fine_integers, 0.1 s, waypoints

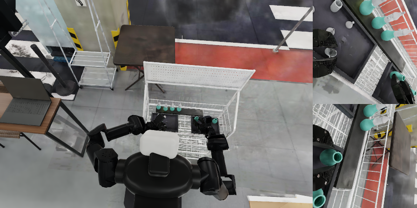R 508 -306 65, 77 27 -59, 32 -95 0, 37. L 429 -46 67, 42 -53 -73, -78 -63 1, 19. Camera -101 12 1335, 50 2 -87, 7 -100 2
50804,-30645,6503,-26326,-4353,-13443,3702,42927,-4554,6672,24008,-11428,9391,1861

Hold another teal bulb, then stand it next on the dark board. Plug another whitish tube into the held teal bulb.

50578,-30347,9488,-26307,-4421,-13513,0,43162,-4561,9895,24034,-11490,9460,0
